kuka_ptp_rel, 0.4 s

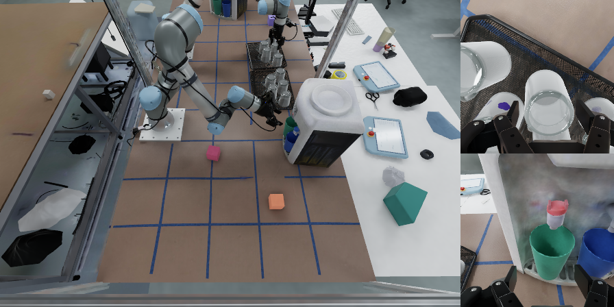R joints 65 -63 122 -203 -70 -13, 689 -445 149, 81 -2 -59, -3 -100 0, 77. L joints -86 -132 -72 -65 90 -30, 751 292 77, 0 0 -100, 55 -84 0, 76. Camera 432 -1123 1004, -2 48 -88, 100 0 -2

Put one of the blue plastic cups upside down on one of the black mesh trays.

R: PTP_REL {A1 -8.27, A2 -0.35, A3 2.62, A4 -1.61, A5 6.93, A6 -4.38}
R: GRIP(77.6)
L: GRIP(76.2)
